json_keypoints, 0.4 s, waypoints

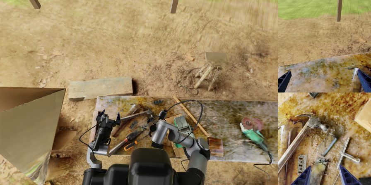R 381 -78 178, 46 4 -89, -46 -85 -27, 44. L 439 225 205, 95 -13 -27, -14 -99 -1, 103. Camera 73 20 1327, 43 1 -91, 4 -100 1
{"right": {"points": [325.1, -82.0, 283.8, 395.4, -50.5, 186.4, 366.0, -104.9, 168.8]}, "left": {"points": [324.2, 241.0, 236.4, 430.0, 163.9, 203.7, 447.5, 286.0, 205.3]}}

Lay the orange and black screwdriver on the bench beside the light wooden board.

{"right": {"points": [251.1, 24.3, 242.3, 305.1, 50.7, 133.6, 257.7, 10.3, 119.0]}}
